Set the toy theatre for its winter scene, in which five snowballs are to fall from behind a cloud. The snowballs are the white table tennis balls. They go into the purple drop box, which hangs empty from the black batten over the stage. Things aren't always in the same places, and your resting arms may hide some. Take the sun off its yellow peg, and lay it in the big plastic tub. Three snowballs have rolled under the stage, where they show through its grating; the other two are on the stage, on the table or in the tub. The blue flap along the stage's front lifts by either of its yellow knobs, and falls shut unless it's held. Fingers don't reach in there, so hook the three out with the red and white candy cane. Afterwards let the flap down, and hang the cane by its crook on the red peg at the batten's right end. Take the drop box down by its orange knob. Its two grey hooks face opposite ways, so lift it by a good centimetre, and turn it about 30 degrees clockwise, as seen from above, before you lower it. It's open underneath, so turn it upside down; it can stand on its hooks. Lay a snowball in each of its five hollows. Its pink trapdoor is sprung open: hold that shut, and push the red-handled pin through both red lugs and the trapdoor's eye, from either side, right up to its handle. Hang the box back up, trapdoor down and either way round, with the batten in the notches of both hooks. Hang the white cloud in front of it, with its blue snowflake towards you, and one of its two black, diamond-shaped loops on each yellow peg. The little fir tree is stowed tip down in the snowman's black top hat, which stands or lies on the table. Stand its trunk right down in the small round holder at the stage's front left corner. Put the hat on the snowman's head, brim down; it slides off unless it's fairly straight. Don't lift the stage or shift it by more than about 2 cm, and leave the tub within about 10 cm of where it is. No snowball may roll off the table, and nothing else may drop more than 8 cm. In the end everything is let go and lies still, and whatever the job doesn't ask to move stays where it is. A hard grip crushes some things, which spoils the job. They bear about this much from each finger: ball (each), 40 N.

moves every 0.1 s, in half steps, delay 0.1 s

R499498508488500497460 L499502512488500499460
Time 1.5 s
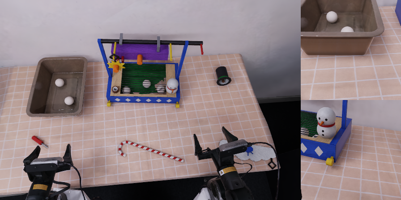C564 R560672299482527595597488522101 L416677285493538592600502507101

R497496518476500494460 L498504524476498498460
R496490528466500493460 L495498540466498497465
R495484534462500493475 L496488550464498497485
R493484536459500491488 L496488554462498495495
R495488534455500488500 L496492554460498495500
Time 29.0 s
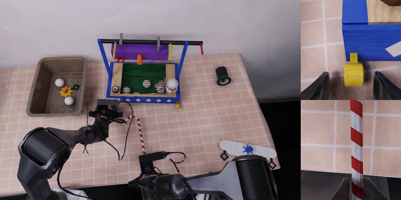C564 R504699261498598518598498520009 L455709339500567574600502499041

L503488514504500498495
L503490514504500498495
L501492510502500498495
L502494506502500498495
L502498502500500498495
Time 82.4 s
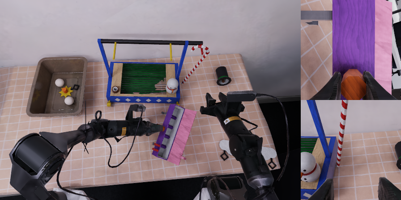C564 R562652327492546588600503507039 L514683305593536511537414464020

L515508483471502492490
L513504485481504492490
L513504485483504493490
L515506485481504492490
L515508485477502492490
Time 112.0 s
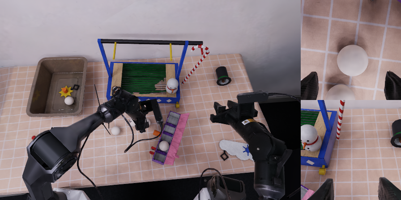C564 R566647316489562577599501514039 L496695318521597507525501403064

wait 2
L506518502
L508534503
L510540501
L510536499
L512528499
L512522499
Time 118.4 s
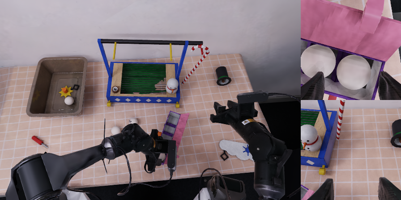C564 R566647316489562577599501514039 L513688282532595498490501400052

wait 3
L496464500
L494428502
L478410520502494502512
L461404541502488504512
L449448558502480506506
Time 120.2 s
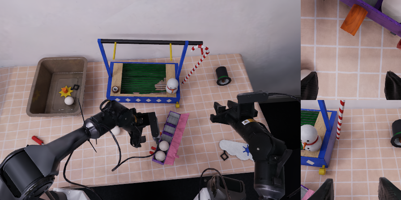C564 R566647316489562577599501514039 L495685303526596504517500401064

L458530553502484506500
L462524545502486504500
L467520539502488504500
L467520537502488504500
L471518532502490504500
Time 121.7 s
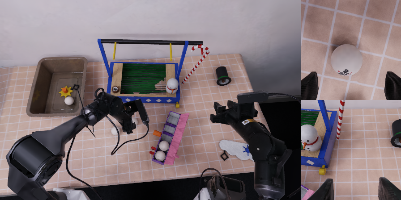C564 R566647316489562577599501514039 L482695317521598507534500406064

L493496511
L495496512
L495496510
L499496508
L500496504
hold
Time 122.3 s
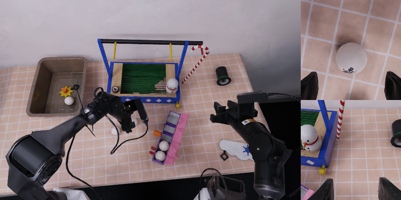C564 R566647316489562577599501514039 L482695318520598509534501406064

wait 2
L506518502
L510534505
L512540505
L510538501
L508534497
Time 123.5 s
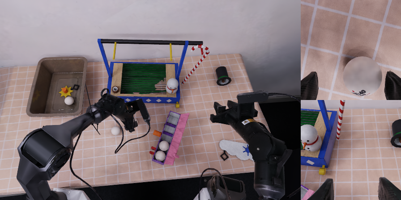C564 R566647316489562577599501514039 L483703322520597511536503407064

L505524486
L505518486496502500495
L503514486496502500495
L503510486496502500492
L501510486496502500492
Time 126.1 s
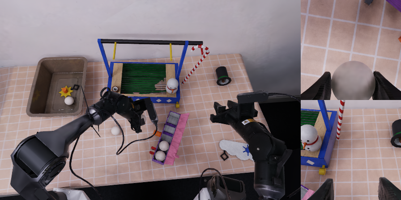C564 R566647316489562577599501514039 L494690317531595509529499404039

L589452485508516471500
L591452487509516469500
L591456487509516469500
L587464489508516471500
L577470490508514475500
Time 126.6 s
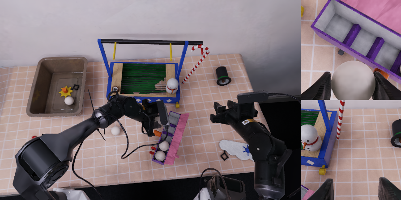C564 R566647316489562577599501514039 L513683312551586506515498401039

L557476495507510483500
L542494499505506486500
L532510501503504490500
L526516502503504490500
L522518502503504492500
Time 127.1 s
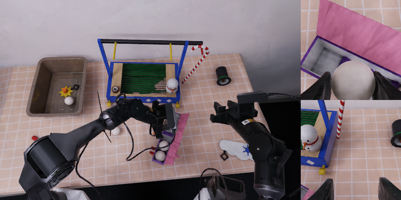C564 R566647316489562577599501514039 L523682310560580505509500400039

L516516499502502494500
L510512499
L506512500
L504514500
L502518502
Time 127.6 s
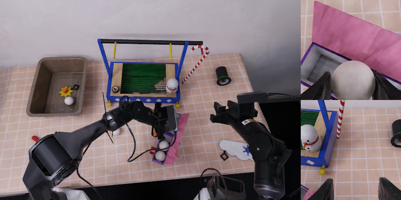C564 R566647316489562577599501514039 L525685310562578505507501400039

L502520500
L502514500
L502506500
L502502502500500500514
L502500500500500500514
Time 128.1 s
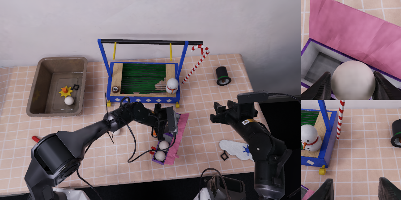C564 R566647316489562577599501514039 L525688310562578505507501400042

L502500500500500500508
hold
hold
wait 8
L498462502
L494428502
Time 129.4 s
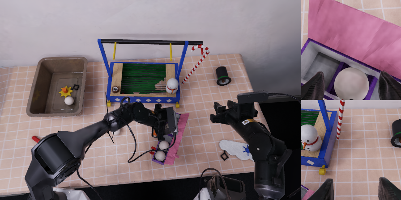C564 R566647316489562577599501514039 L525688310562578505507501400052

L466410497498496504500
L438408493495492508500
L420452496493488513512
L410494499493484517512
L406528498492482519506
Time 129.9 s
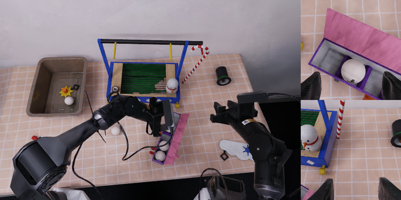C564 R566647316489562577599501514039 L518674310559580507510502401061

L428530494493486515500
L430528494493488515500
L424526498495486516500
L412532499495482518500
L432526499495486514500
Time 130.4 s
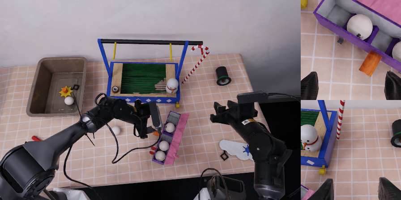C564 R566647316489562577599501514039 L503680310548587509519500402064

L432526499495486512500
L426526500495484514500
L412532499495482516500
L432524501497486512500
L432524499497486514500
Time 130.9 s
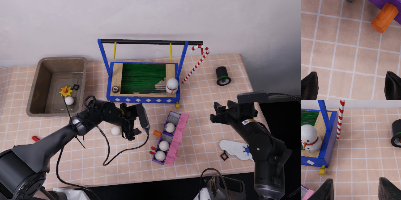C564 R566647316489562577599501514039 L489685309538592510528498404064

L426526500497484514500
L416530499497482516500
L432524499497486514500
L440520497497488512500
L448518498497488510500
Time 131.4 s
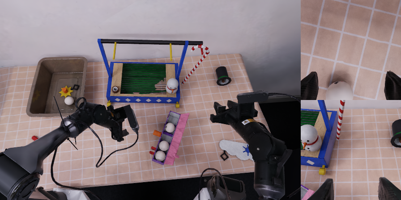C564 R566647316489562577599501514039 L476690309529595511536500407064

L450518496497488508500
L456514496497490508500
L462512497500492506500
L468508497500492506500
L470508498500494506500
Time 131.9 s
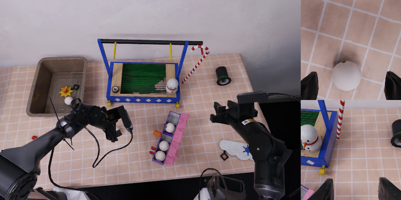C564 R566647316489562577599501514039 L468693309523597511540500408064

L472508498500494504500
L472508496498494504500
L472508496498494504500
L478506496500494504500
L484504495
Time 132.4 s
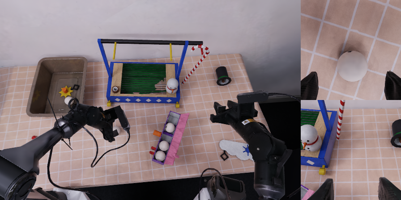C564 R566647316489562577599501514039 L464695309520597511542501409064

L488502495
L490500495
L491500493
L493502493
L492502495
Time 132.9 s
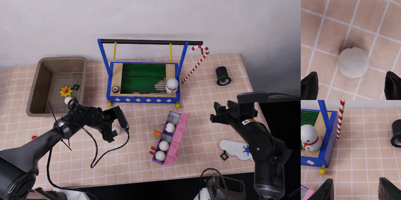C564 R566647316489562577599501514039 L463695309519598511543502410064

L496500500
hold
hold
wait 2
L504520502
L508534505
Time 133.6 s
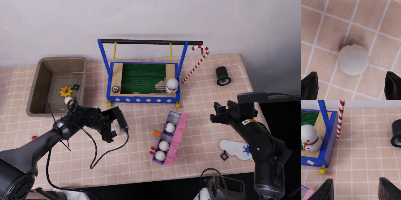C564 R566647316489562577599501514039 L463695309519598511544502410064

L510542503498502500500
L512544501
L512538499
L512534499
L510530497
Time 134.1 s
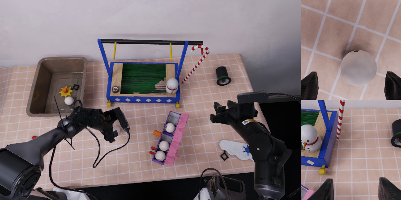C564 R566647316489562577599501514039 L463701310519597512545502411064

L510526497
L510526495
L510526495
L508526495
L508520495496502500495
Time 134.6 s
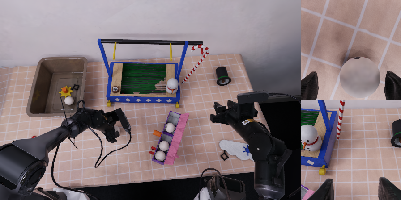C564 R566647316489562577599501514039 L464705311519597512545502411064

L507514493496502500495
L507510493498502500492
L506510494498502500492
L504510494498502500492
L505508492498502500492
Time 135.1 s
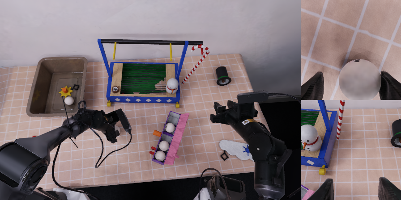C564 R566647316489562577599501514039 L465706311519597512545502411052

L504508494498502500492
L502506496498502500492
L500502498498500500492
L500500500500500500492
L500500500500500500492
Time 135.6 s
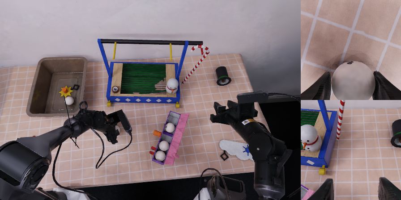C564 R566647316489562577599501514039 L465707310519597511544501410039

L500500500500500500495
L500500500500500500495
L500500500500500500506
hold
hold
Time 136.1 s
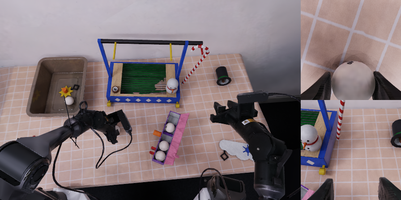C564 R566647316489562577599501514039 L465707310519597511544501410039

hold
L500464498
L500428498
L531402490500508498500
L559390487502516496500
L580414482502520496500
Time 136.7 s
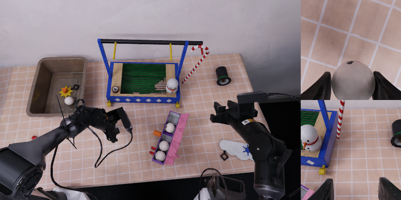C564 R566647316489562577599501514039 L468697310521597511542501409039

L582442482500520496500
L582460482500518496500
L557476491500512498500
L557478489500512498500
L565476489500514498500
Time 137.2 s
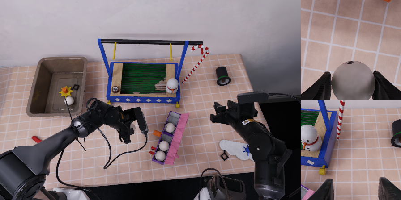C564 R566647316489562577599501514039 L484688307525596508530500405039

L577472486502518498500
L557478489502514498500
L557478489502514498500
L565476489500516498500
L577472488500518498500
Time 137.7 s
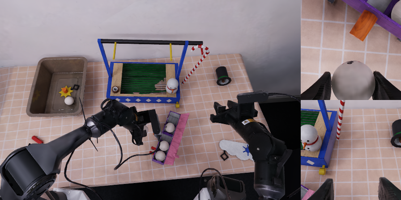C564 R566647316489562577599501514039 L496685304528596506520500402039

L557478491500514498500
L557478489500512498500
L563478487502514498500
L569478485502516496500
L553480488502512498500
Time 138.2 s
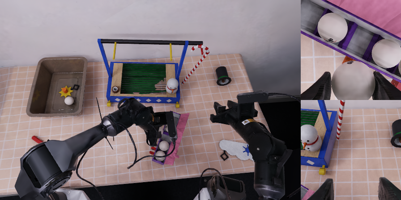C564 R566647316489562577599501514039 L512681302531595503508501400039

L535500493500508498500
L524512496500506500500
L520518500
L522514500502504498500
L522508502502504494500
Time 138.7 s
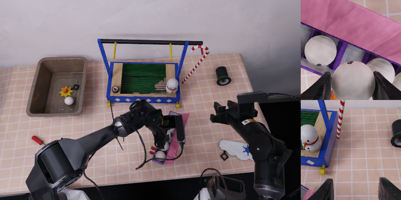C564 R566647316489562577599501514039 L518684300530595500503499400039

L518498505504504494500
L514498505502502494500
L510504505
L508508503
L504512502
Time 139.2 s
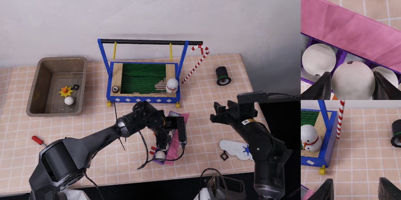C564 R566647316489562577599501514039 L521686300532595501502500400039

L502508502
L502504502
hold
L502498502502500500514
L502498502502500500514
